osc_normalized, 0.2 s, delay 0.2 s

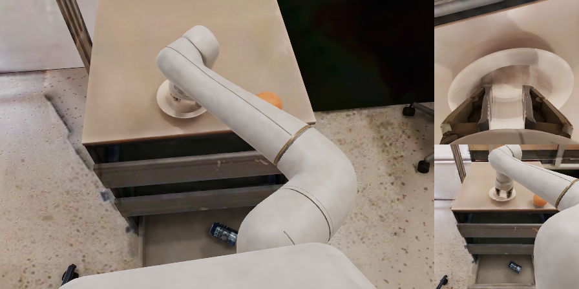R 753 -19 22, 35 6 -93, 22 96 14, 40. Camera 135 -2 760, 53 -8 -84, -15 -99 0

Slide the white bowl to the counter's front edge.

[-0.030, -0.047, 0.023, 0.000, 0.000, 0.000, 0.54]
